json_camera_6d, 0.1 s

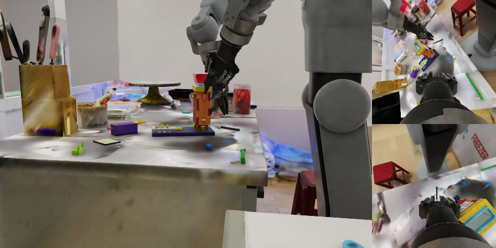R 139 -43 1219, 25 97 4, -47 16 -87, 22. L 66 -84 964, -27 69 67, 69 62 -37, 24. Camera 236, 0 -98 -18
{"right": {"position": [0.139, -0.043, 1.219], "rotation": [0.847, -0.198, -0.493, -0.469, 0.160, -0.869], "gripper": 0.022}, "left": {"position": [0.066, -0.084, 0.964], "rotation": [0.668, -0.365, 0.649, 0.694, 0.620, -0.366], "gripper": 0.024}}

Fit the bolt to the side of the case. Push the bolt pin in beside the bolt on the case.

{"right": {"position": [0.139, -0.043, 1.219], "rotation": [0.847, -0.197, -0.495, -0.470, 0.160, -0.868], "gripper": 0.021}, "left": {"position": [0.066, -0.069, 0.954], "rotation": [0.558, -0.405, 0.724, 0.792, 0.520, -0.319], "gripper": 0.024}}
